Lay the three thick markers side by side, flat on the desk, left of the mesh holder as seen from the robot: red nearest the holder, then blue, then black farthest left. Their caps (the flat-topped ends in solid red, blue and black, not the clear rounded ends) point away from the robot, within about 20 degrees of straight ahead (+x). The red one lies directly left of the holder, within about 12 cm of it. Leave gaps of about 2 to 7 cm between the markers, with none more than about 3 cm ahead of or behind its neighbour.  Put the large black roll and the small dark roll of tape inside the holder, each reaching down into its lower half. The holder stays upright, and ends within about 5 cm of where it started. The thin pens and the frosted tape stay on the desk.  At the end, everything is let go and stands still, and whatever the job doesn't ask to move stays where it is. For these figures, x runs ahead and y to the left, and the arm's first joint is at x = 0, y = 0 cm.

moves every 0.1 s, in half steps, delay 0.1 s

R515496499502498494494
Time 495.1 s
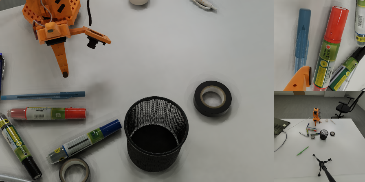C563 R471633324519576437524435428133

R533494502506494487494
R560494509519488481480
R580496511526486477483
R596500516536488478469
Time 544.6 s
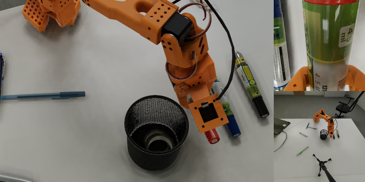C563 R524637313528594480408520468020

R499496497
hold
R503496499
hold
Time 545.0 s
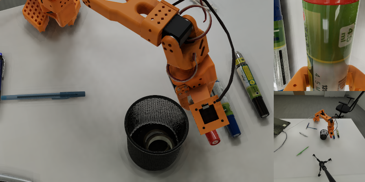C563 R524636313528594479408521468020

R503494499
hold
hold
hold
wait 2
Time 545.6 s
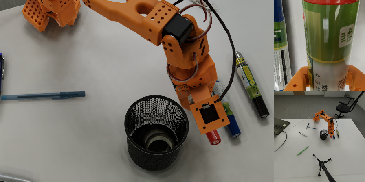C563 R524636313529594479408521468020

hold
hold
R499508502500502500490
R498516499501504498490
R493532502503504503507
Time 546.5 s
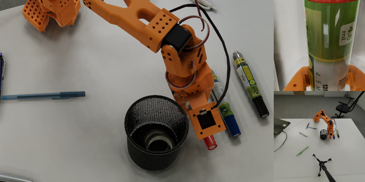C563 R524642313528594480408521468021

R494508500501502503507
R496506501
R496504501
R496506499
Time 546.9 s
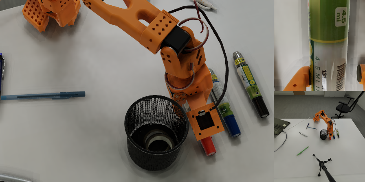C563 R524643314527594480407520468028

R496506499
R498504499
R497502501
R499498502500498500500
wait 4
R501476496499502497500
R502448492496504494500
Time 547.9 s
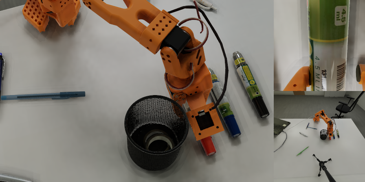C563 R524642314527594481407520468028

R498432520499496497509
R492428552501488503509
R485440567501484503516
R486450571500480500511
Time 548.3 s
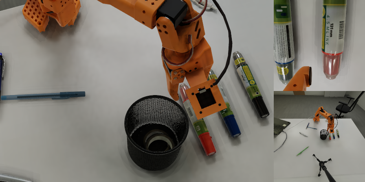C563 R522628321529594482410520463040

R486466550500486500510
R491478535500492500505
R493492515
R497498501
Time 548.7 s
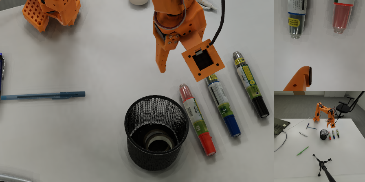C563 R520623328530594483412521456049

hold
hold
hold
hold
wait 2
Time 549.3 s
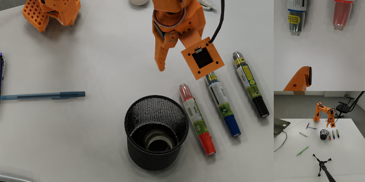C563 R519623328530594484412520456049

hold
hold
hold
hold
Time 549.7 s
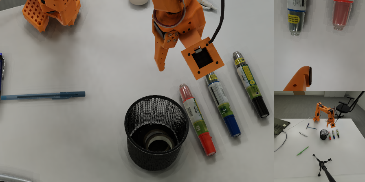C563 R519623328530594484412520456049

hold
hold
hold
hold
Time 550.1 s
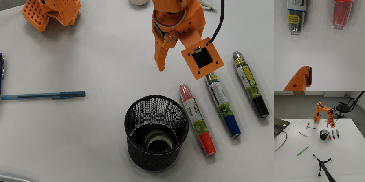C563 R519623328530594484412520456049

hold
hold
hold
hold
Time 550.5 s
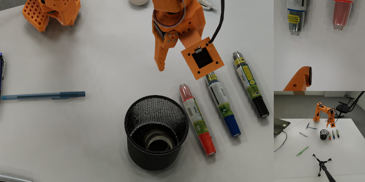C563 R519623328530594484412520456049

done
